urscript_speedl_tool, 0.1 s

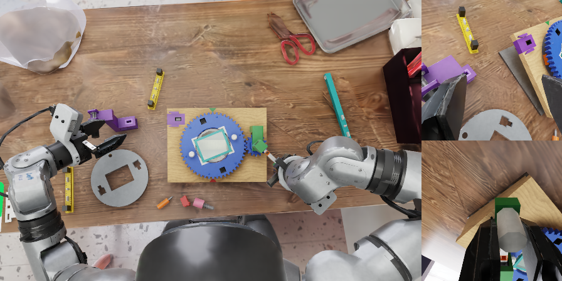R 149 611 96, -1 96 26, -70 18 -69, 19. L -212 603 174, 62 53 58, 78 -33 -53, 67. Camera 737, 0 97 24, 100 0 0

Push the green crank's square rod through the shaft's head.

speedl(in_tool([-0.022, -0.002, -0.002, 0.00, 0.00, 0.00]), a=5) # right
rq_move(255) # right
speedl(in_tool([0.000, 0.000, 0.000, 0.00, 0.00, 0.00]), a=5) # left
rq_move(38) # left
